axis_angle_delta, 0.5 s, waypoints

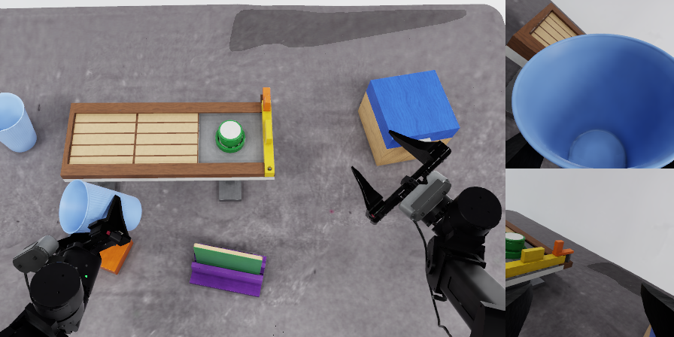R 360 -270 186, 79 61 -2, 59 -76 25, 86. L 294 186 145, 96 -19 -22, 2 -71 70, 73. Camera -13 -14 928, 43 -6 -90, -6 -100 4

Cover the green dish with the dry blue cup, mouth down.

right position: -2.5 11.6 7.3; rotation: 0.02 -0.57 0.82 29.6; gripper: 8.8
left position: 3.1 -11.7 6.3; rotation: -0.82 0.21 -0.53 48.9; gripper: 5.9
